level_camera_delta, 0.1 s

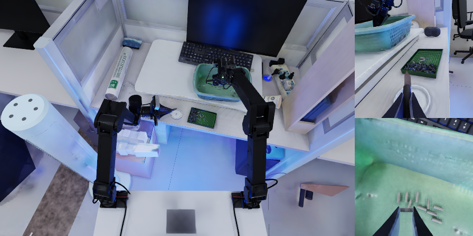R 234 814 722, -9 81 59, 99 -1 17, 16. L -25 877 567, 99 9 13, 12 8 -99, 11. Camera 873, 2 86 51, 100 -2 0

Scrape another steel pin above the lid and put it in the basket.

R516511509498505500484 L499503502498498501489
